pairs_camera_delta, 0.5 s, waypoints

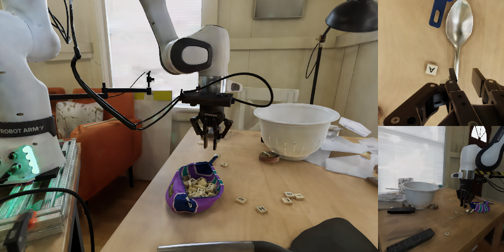R 69 62 666, -1 96 27, -93 -11 36, 27. Camera 307, 1 -96 -26

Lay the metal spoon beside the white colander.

position x=-3 y=+58 z=+8 rotation rx=-0.1 ry=+0.1 rz=+0.2 grip=-1
